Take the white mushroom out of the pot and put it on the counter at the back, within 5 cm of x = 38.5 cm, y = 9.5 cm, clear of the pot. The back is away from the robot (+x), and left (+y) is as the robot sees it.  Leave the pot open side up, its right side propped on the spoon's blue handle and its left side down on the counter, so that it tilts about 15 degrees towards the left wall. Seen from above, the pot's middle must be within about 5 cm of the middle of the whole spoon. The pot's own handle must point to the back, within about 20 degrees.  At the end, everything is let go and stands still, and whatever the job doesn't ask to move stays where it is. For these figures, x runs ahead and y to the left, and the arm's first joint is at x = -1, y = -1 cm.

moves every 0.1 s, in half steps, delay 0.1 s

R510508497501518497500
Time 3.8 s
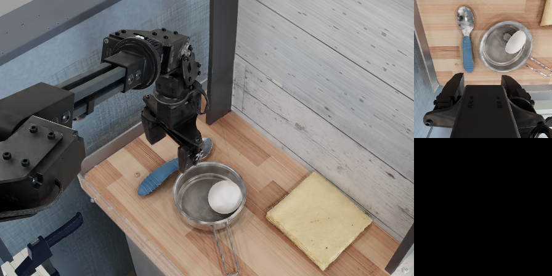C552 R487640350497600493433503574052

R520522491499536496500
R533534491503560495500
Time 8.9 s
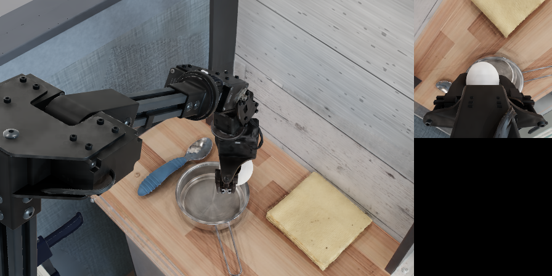C552 R507651354502600503492497600039

R524526561497436503490
R519536553497446503490
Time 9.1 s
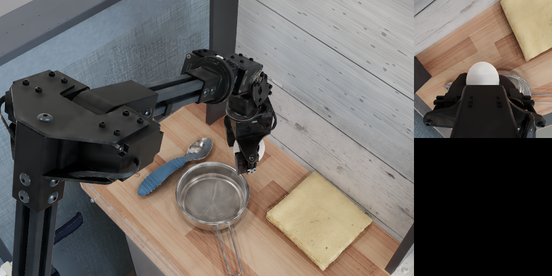C552 R511654360502600502467499595039

R507540527498470501490
R494540508498492501490
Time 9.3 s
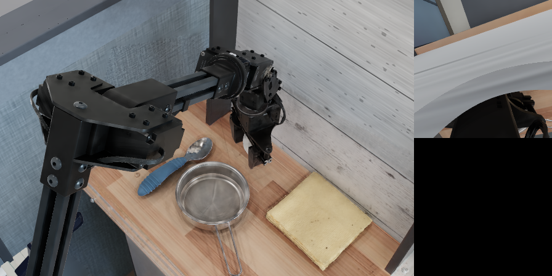C552 R513659363501600500457500590039

R491530505
R493524504
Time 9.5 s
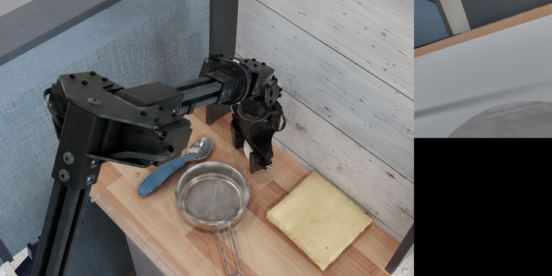C552 R513662363501600501457500590039

R495510504
R493500504
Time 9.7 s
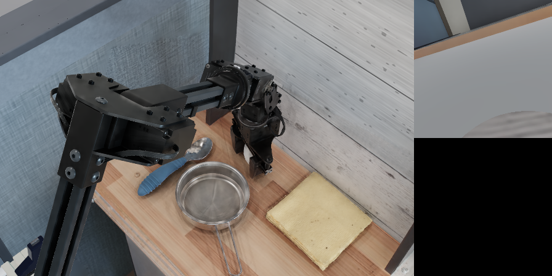C552 R513664363502600501457500590039

R493498504501498502514
R493498504501500502514
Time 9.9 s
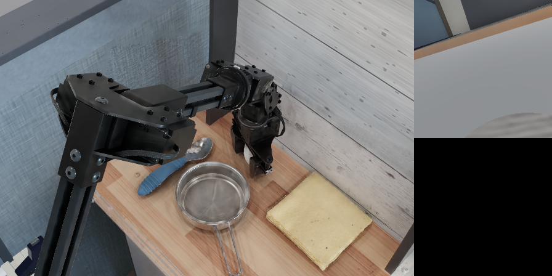C552 R514664363502600501456500590042

R493498504500498500510
R492498502
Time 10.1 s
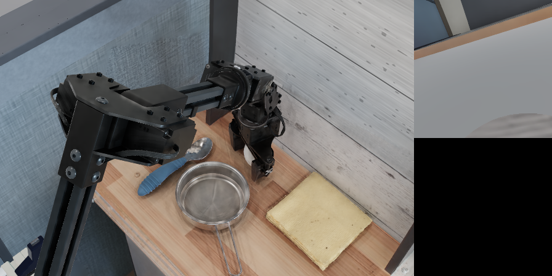C552 R514664363502600501456500590051

R495498504
R495498504
R495498504
R496500501
R497498503
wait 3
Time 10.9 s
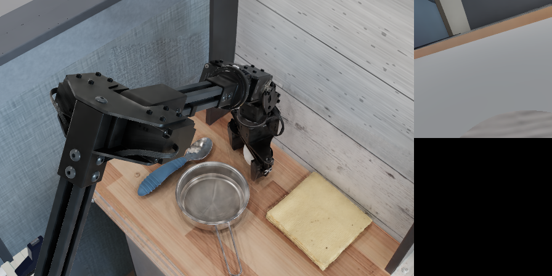C552 R513664364502600501456500590051

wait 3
R500480500
R502460499
R499438498
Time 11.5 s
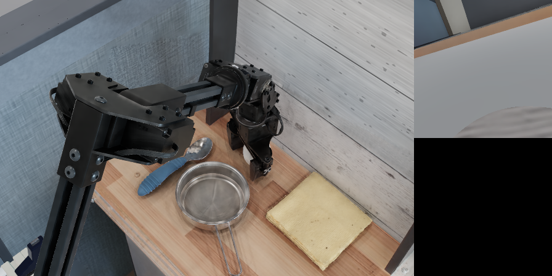C552 R512663363500600499456501590051

R500422500502504499500
R494436494503526497500
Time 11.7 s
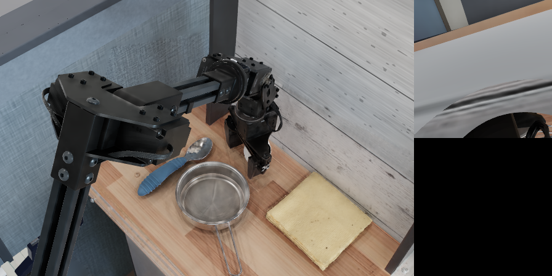C552 R512657362500600498456502590051

R482462485503546497500
R467480469502568499477
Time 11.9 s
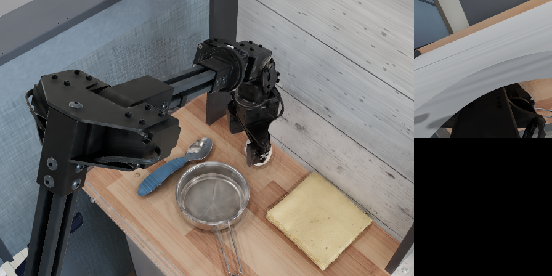C552 R510653362500600500473500596051

R457490459502584499477
R453490459503590497488
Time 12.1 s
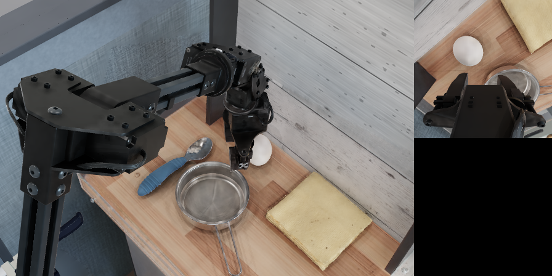C552 R505653357499600499506501600030

R453488459503592497500
R453490459503592497500
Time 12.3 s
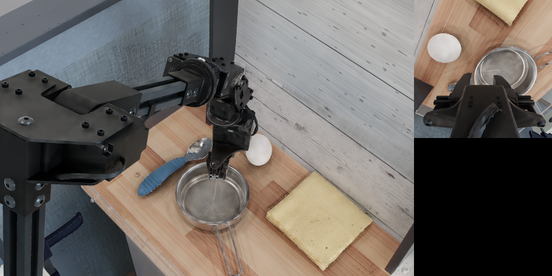C552 R500653353498600499542502591029

R453492459503592497500
R456500462503582497500
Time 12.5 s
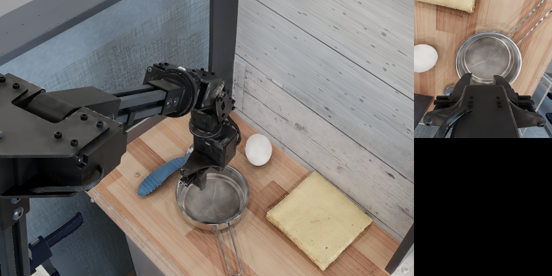C552 R495653348498600499572502570029

R460506467503572497500
R473510475501548497500
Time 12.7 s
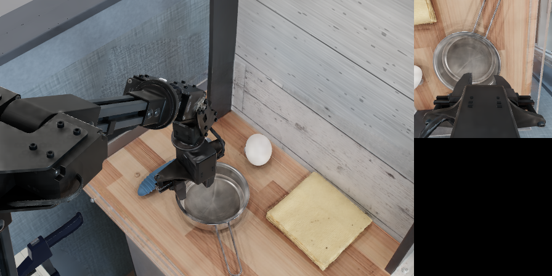C552 R491654345498600500589502546029

R487508485501524497500
R499502496503510497500
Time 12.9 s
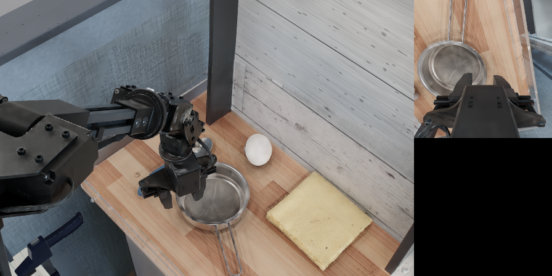C552 R489656343498600499593502537029

R502496499
R503494501
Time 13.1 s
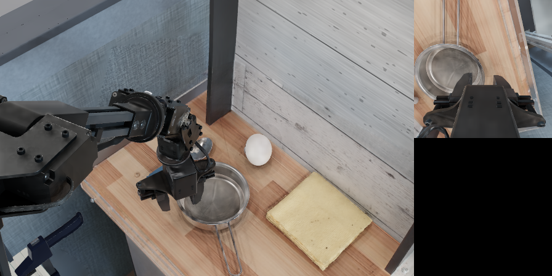C552 R489656343499600499593502537029

R503496501
R504496501
R504494501
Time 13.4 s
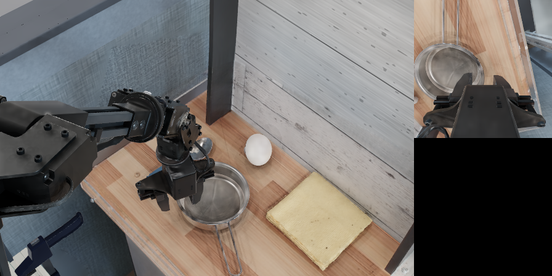C552 R489656343499600500593501537029

R502496499
R503496501
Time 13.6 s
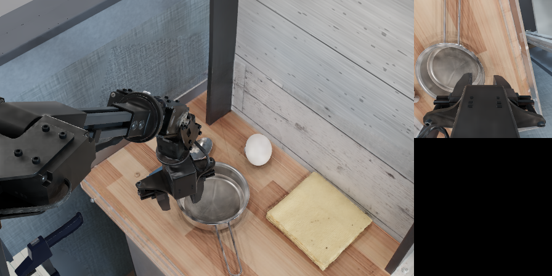C552 R489655343499600500593500537029

hold
hold
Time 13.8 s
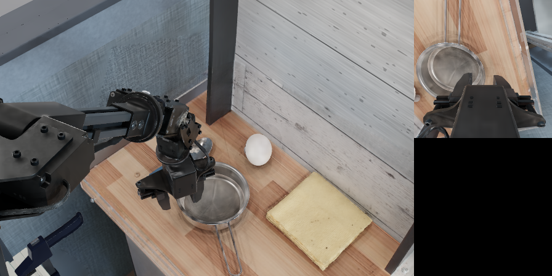C552 R489655343500600501593500537029

hold
R500508500
R500516500
R497522497
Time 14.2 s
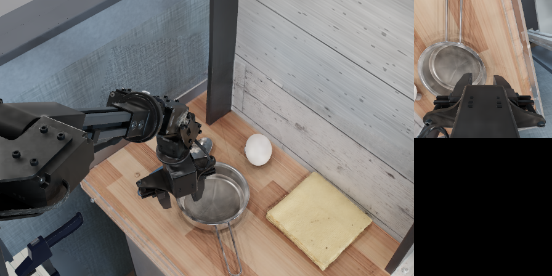C552 R489655344501600503593498537029

R497522497
R496524495
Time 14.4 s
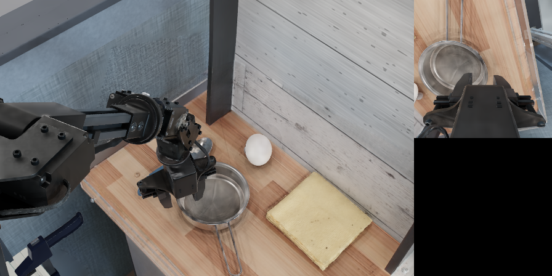C552 R489657344501600504593498536029

R496522495
R497522497
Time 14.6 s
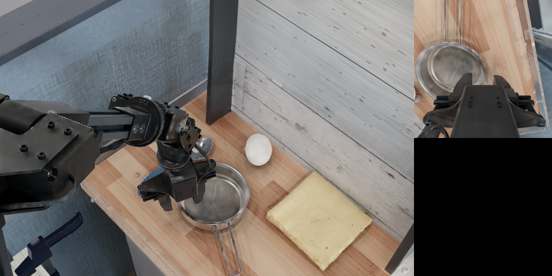C552 R489658344501600503593498536029

R497522497
R494520496
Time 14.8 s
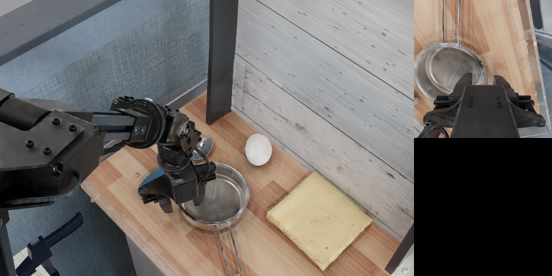C552 R489660344501600503593498536029

R495514497497500503471
R497510497497500503471
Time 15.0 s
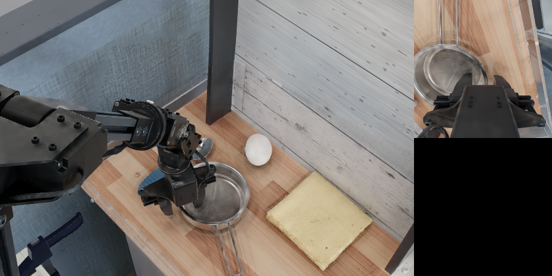C552 R489661344501600503593498536011

R497508497496500501486
R497508497496500501494
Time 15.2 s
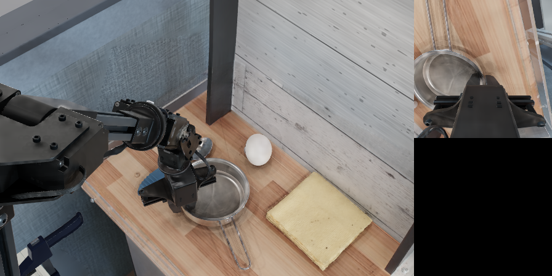C552 R489661344501600503594498535007

R497508497497500503494
R497506497497498503494
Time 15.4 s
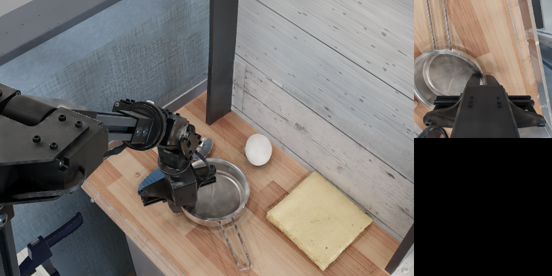C552 R489661344501600503593498536007

R497506497
R497504499
R497504497
R499504496
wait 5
R500488500
R500476500
R498456501500494500494
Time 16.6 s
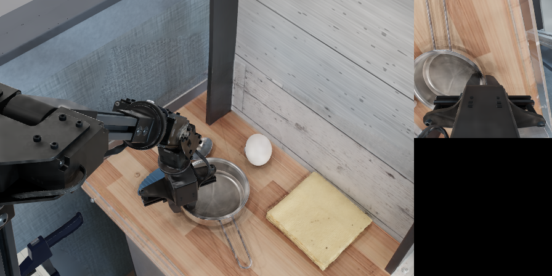C552 R489660344501600502593499537007

R499438504501488497494
R498432513501462496494
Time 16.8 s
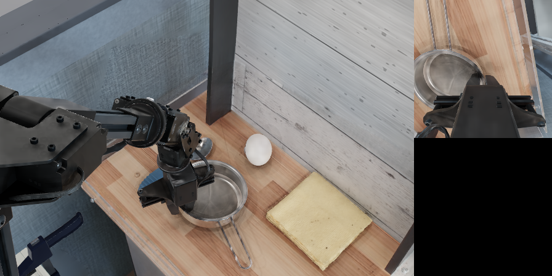C552 R488658341498600496591504541007

R497428524502440493494
R498444532501422491494
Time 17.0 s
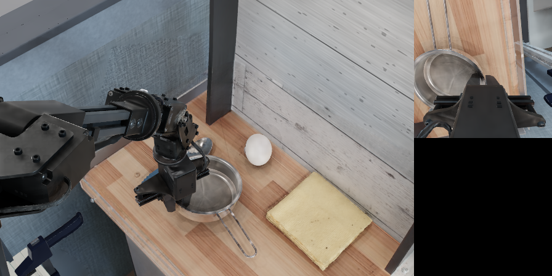C552 R487652343500600493574504567007

R496462533500410494494
R494474532497408497494
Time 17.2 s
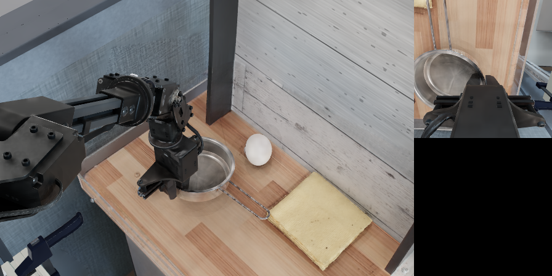C552 R487650345503600492554505584007

R494480532493408498494
R493484530491408499494
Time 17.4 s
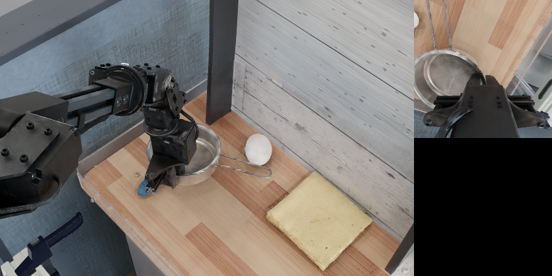C552 R486649347506599491521508598007

R492488528489408499494
R492490528490414501494
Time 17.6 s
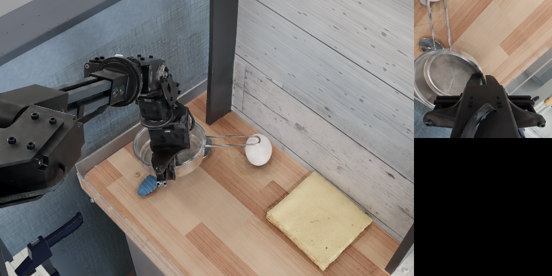C552 R485649349509599488484514598007

R492492528488418502494
R495496523490438501494
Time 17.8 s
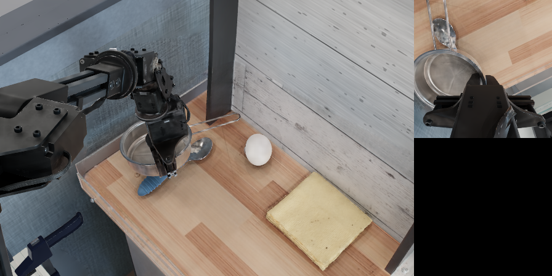C552 R484650351512598485454519587007

R496498520496456501494
R500496513500476500494
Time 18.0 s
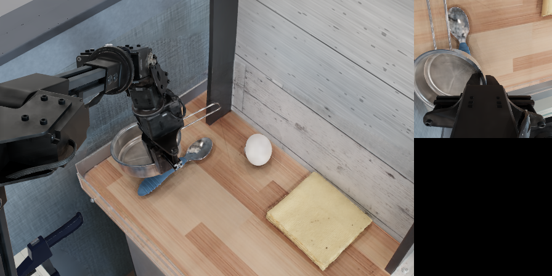C552 R484651352513598483441522578007

R502494512504490499494
R501490515508494498494
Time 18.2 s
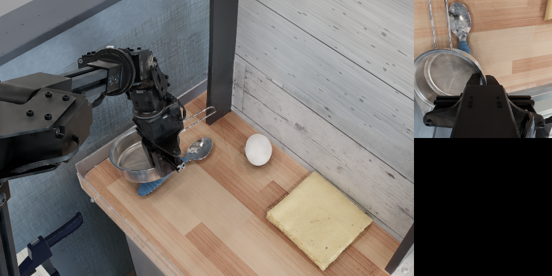C552 R484652351513597481440523576007

R501486515508496498494
R501484515508496498494
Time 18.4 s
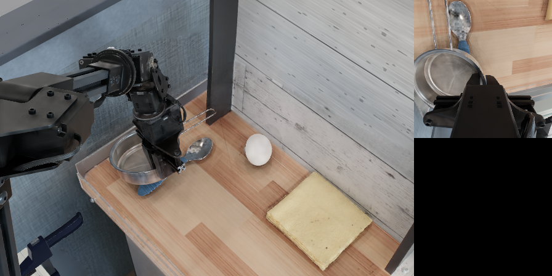C552 R484652351513597481439523576007

R501484515508496498494
R501484515508496498494
R501484516510496497494
R500486513508496498494
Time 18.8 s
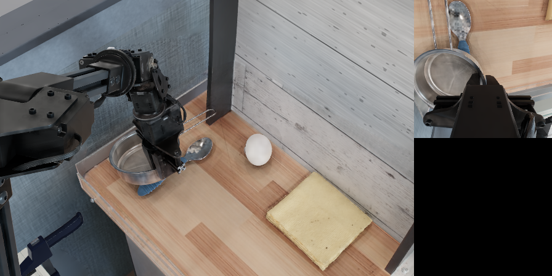C552 R484652351513597480439523576007

R499490511506498498494
R499492509
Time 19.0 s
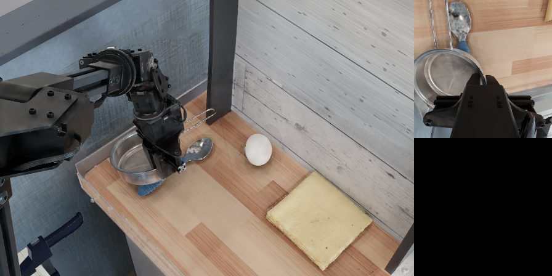C552 R484652351513597481439523576007

R500494506
R497496505
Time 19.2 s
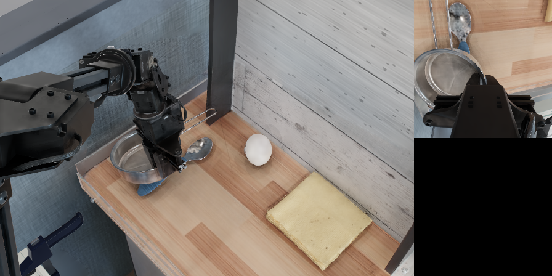C552 R484652352514597481439523576007

R497496505
R499496503
R499498503
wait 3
R496504501
R494508502
R492514502
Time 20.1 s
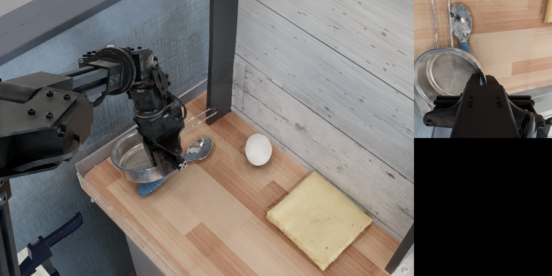C552 R484652352514597482439523576006

R492518501
R491520499
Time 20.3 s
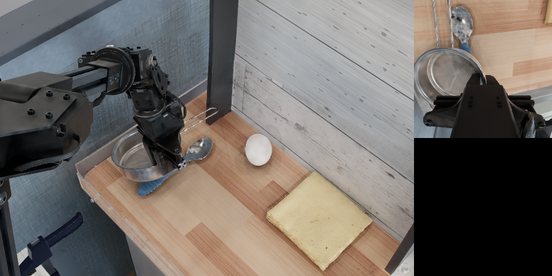C552 R484652353514598484440522577006

R491522497
R491524497
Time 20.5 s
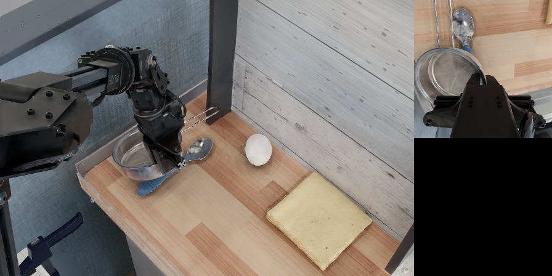C552 R485652353515598485440521578006

R492520496496496501521
R492516494495496504521
